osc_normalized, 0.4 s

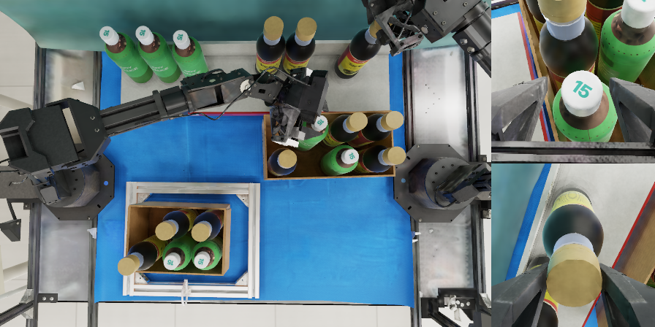R 297 -240 279, 5 -16 -99, -93 -36 1, 35. L 133 -141 207, -21 -77 -60, -96 27 -2, 47. Camera 3 2 870, 6 2 -100, 0 -100 -2

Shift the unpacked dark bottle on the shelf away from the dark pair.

[0.002, 0.003, -0.047, -0.004, 0.005, -0.003, -0.80, -0.004, 0.004, -0.028, -0.007, -0.002, 0.004, 0.88]
